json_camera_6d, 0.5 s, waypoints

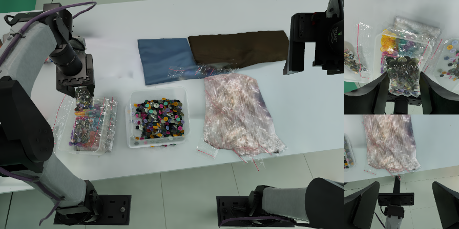R 287 -97 460, 3 -7 100, 100 1 -3, 87. L -269 -66 665, -5 32 95, 99 -14 10, 47. Camera 701, 0 -42 -91
{"right": {"position": [0.287, -0.097, 0.460], "rotation": [0.008, -0.997, -0.071, 1.000, 0.010, -0.029], "gripper": 0.087}, "left": {"position": [-0.269, -0.066, 0.665], "rotation": [-0.165, -0.937, 0.308, 0.985, -0.141, 0.097], "gripper": 0.047}}

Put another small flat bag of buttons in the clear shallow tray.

{"right": {"position": [0.287, -0.097, 0.460], "rotation": [0.008, -0.997, -0.071, 1.000, 0.010, -0.029], "gripper": 0.087}, "left": {"position": [-0.272, -0.027, 0.691], "rotation": [0.089, -0.953, 0.291, 0.996, 0.081, -0.039], "gripper": 0.003}}
